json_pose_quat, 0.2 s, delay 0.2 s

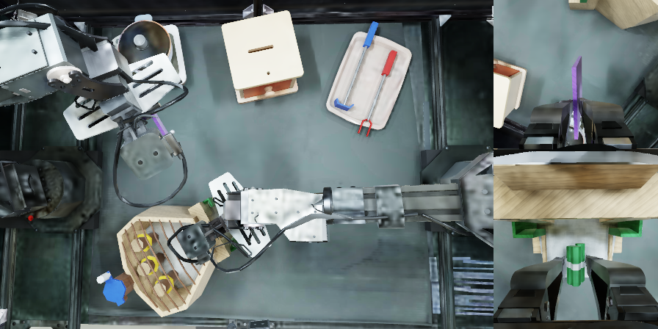R -53 45 89, -13 19 -97, 86 51 -2, 20. L 125 179 250, 0 0 -100, -52 86 0, 5. Camera -1 5 702, 9 3 -100, 0 -100 -3
{"right": {"position": [-0.053, 0.045, 0.089], "rotation": [0.107, -0.494, -0.861, -0.051], "gripper": 0.020}, "left": {"position": [0.125, 0.179, 0.250], "rotation": [0.001, 0.268, -0.963, 0.000], "gripper": 0.005}}

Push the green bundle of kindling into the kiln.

{"right": {"position": [-0.055, 0.055, 0.096], "rotation": [0.122, -0.488, -0.861, -0.072], "gripper": 0.000}, "left": {"gripper": 0.000}}
